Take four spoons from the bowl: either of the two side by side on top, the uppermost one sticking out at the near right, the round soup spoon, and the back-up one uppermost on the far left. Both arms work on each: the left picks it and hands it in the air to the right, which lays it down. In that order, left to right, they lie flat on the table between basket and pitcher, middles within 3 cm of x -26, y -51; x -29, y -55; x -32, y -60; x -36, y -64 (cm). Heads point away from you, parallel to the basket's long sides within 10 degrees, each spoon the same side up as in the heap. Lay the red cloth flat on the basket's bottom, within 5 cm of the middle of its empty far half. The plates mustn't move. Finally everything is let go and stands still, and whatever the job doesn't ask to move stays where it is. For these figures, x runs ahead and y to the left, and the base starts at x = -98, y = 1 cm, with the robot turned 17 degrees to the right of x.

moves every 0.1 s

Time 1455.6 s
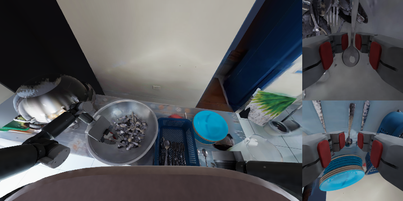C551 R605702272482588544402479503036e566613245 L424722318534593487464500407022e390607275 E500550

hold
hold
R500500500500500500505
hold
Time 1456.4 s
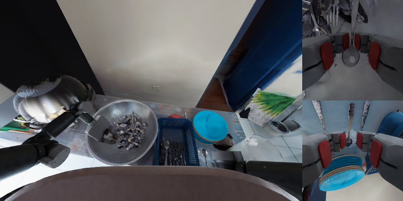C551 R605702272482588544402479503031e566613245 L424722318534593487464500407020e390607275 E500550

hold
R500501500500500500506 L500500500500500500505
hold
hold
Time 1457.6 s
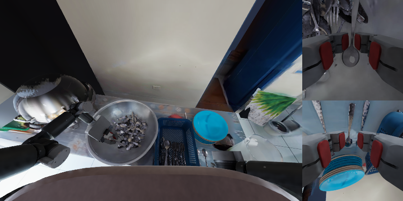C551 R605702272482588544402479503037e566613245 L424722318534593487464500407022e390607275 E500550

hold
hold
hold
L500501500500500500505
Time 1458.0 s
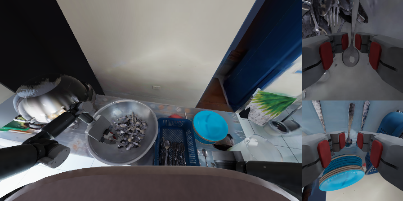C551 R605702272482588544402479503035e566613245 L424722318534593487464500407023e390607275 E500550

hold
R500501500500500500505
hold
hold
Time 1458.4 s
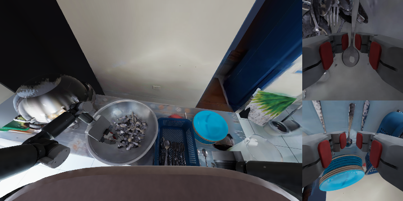C551 R605702272482588544402479503032e566613245 L424722318534593487464500407022e390607275 E500550

hold
hold
L500500500500500500505
hold
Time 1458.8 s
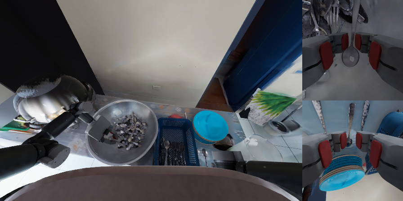C551 R605702272482588544402479503028e566613245 L424722318534593487464500407023e390607275 E500550

R501500500500500500506
hold
hold
hold
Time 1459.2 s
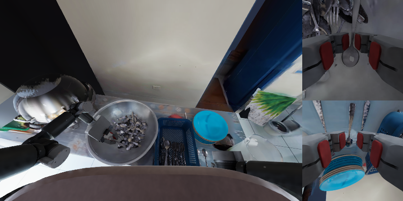C551 R605702272483588544402479503034e566613245 L424722318534593487464500407021e390607275 E500550

hold
hold
hold
R500500500500500500506
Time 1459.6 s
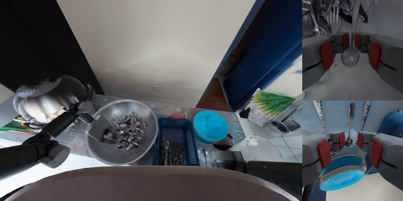C551 R605702272483588544402479503035e566613245 L424722318534593487464500407019e390607275 E500550

hold
L500500500500500500505
R500500500500500500507
hold
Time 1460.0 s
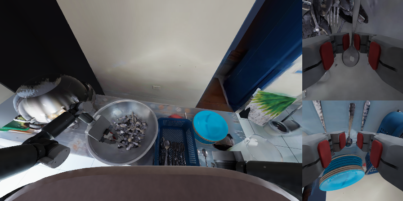C551 R605702272482588544402479503032e566613245 L424722319534593487464500407019e390607275 E500550

hold
R500501500500500500505
hold
hold
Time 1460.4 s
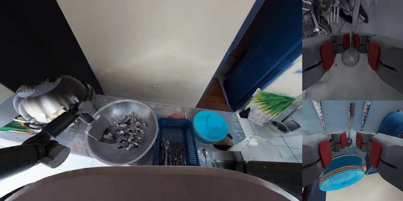C551 R605702272482588544402479503032e566613245 L424722319534593487464500407021e390607275 E500550

R500500500500500500506
hold
hold
hold
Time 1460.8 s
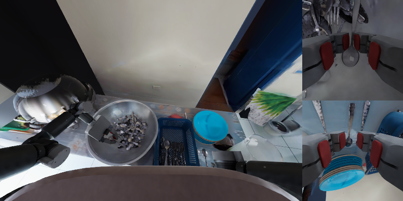C551 R605702272482588544402479503036e566613245 L424722319534593487464500407022e390607275 E500550

hold
hold
L500501500501500503500
R500500500500500500506 L500501500502501507505
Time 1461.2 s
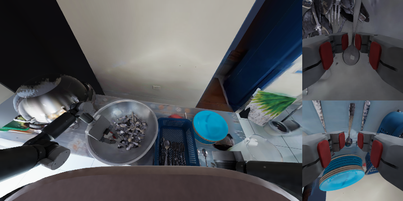C551 R605702272482588544402479503037e566613245 L423721319533594488465500406023e390608274 E500550

L501501498503502508500
L501501499503502507500
L502501498503501507500
L501501499503501507500
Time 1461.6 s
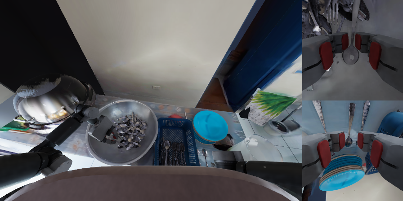C551 R605702272482588544402479503034e566613245 L424722319520598492462500407022e394614268 E500550

L502501499503502507500
L500500499503501508500
L502500499503501508505
L502501499503502507500
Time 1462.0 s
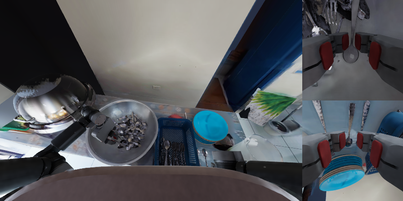C551 R605702272482588544402479503032e566613245 L424722319508600497461500408021e398616265 E500550

L501501499501501503500
R500501500500501500506
hold
hold
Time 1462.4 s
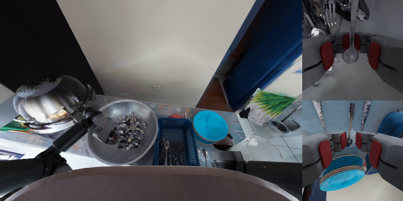C551 R605702272483588544402479503032e566613245 L424722318506600497460500408019e399617265 E500550

R500500500500500500507
hold
hold
R500500500500500500505
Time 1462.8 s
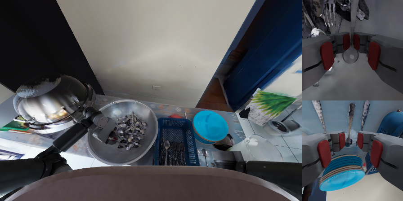C551 R605702272482588544402479503036e566613245 L424722318506600497460500408020e399617265 E500550

L500500500500500500505
hold
hold
R500500500500500500506
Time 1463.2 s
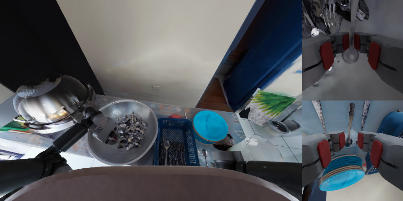C551 R605702272482588544402479503036e566613245 L424722318506600497460500408021e399617265 E500550

hold
hold
R500501500500500500505
L500501500500500501505
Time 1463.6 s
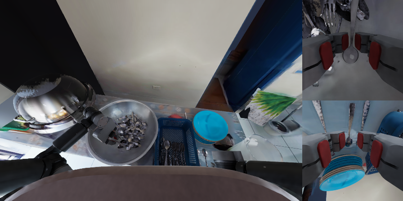C551 R605702272483588544402479503032e566613245 L424722318506600497460500408023e399617265 E500550

hold
R500500500500500500505
hold
hold
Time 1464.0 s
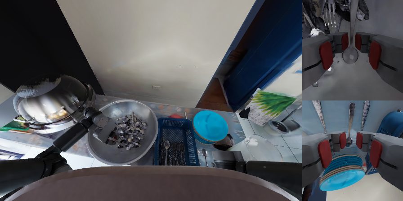C551 R605702272483588544402479503032e566613245 L424722318506600497460499408022e400617265 E500550

hold
hold
hold
hold
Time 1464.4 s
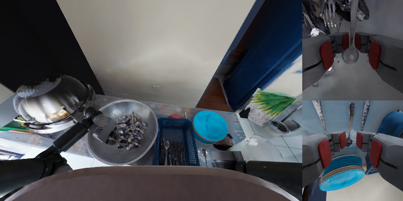C551 R605702272483588544402479503031e566613245 L424722318506600497460499408022e400617265 E500550

R500500499500500500506
hold
L500501500501500499500
L500502500
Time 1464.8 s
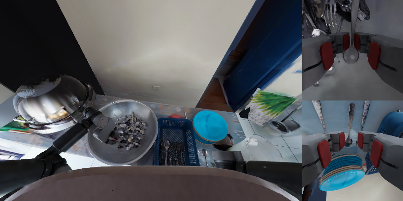C551 R605702272482588544402479503037e566613245 L424722319507600497460500408019e399617264 E500550

L499503499
hold
L500502500
L501502500
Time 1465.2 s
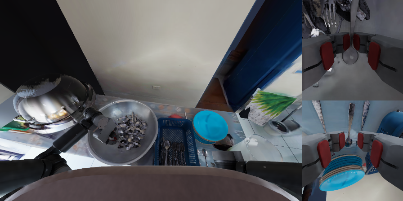C551 R605702272482588544402479503037e566613245 L424722319507600498460500408018e399617264 E500550

L500502501
L500502501
R500501500500500500505
L501501500
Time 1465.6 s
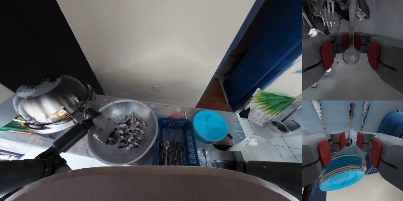C551 R605702272482588544402479503034e566613245 L424723318506600497460500408019e399617264 E500550

L501502501
R500500500500500500507 L500502500
L500502501
L500500500
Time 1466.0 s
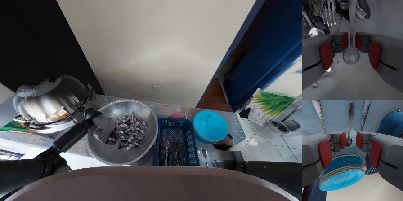C551 R605702272482588544402479503033e566613245 L424723319506600497460500408022e399617264 E500550

L500500500
hold
hold
hold
